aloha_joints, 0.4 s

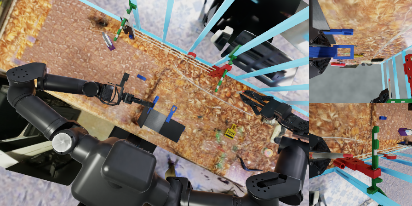R joints 46 -139 4 -66 -101 -42 68, 547 -328 257, 20 71 -68, 98 -10 19, 11. L joints 92 98 50 -138 133 7 -13, 263 34 128, 23 -94 -27, 1 -28 96, 22. Camera 295 32 996, -1 -1 -100, 52 -86 0
[1.604, 1.713, 0.865, -2.401, 2.322, 0.120, -0.234, 0.21, 0.804, -2.434, 0.070, -1.143, -1.758, -0.736, 1.188, 0.11]

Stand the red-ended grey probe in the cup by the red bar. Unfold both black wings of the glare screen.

[1.604, 1.713, 0.865, -2.401, 2.322, 0.120, -0.234, 0.15, 0.876, -2.437, -0.031, -1.084, -1.834, -0.661, 1.250, 0.00]
